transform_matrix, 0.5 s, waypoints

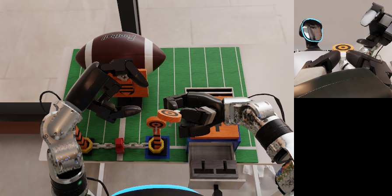R 273 -45 246, -49 55 68, 54 80 -25, 8, tips -11 78 125, -11 95 123, -48 44 59. L 284 27 303, -13 -91 -39, 81 -32 48, 36, tips 10 64 125, 11 108 131, 47 44 55. Camera 3 -6 757, 52 3 -85, -3 -100 -5
right matrix: 0.679 0.544 -0.493 0.273 -0.245 0.801 0.547 -0.045 0.692 -0.251 0.677 0.246; gripper: 0.008; thumb: -0.011 0.078 0.125; index: -0.011 0.095 0.123; middle: -0.048 0.044 0.059
left matrix: 0.566 0.814 -0.126 0.284 0.255 -0.319 -0.913 0.027 -0.783 0.485 -0.389 0.303; gripper: 0.036; thumb: 0.010 0.064 0.125; index: 0.011 0.108 0.131; middle: 0.047 0.044 0.055

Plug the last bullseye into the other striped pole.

right matrix: 0.800 0.504 -0.326 0.283 -0.307 0.810 0.499 -0.038 0.516 -0.299 0.803 0.257; gripper: 0.000; index: -0.011 0.095 0.124
left gripper: 0.042; thumb: 0.010 0.065 0.124
